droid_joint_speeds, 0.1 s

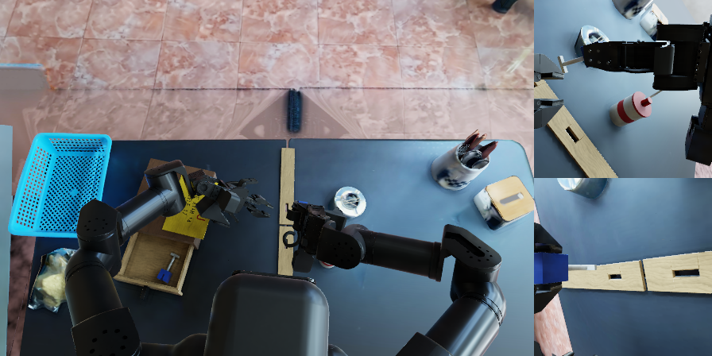R joints -60 -43 100 -113 67 7 59, 450 -77 128, 60 14 -79, 2 98 19, 26. L joints -55 35 -92 -61 21 -39 -43, 437 23 124, -11 -85 -51, -81 37 -45, 19. Camera 40 -1 1257, 40 2 -92, 8 -100 1

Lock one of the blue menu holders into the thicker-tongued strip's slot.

[-0.18, 0.50, 0.04, 0.55, -0.27, -0.43, 0.28, 1.00, -0.18, 0.23, -0.11, -0.36, -0.36, -0.05, -0.12, 0.81]
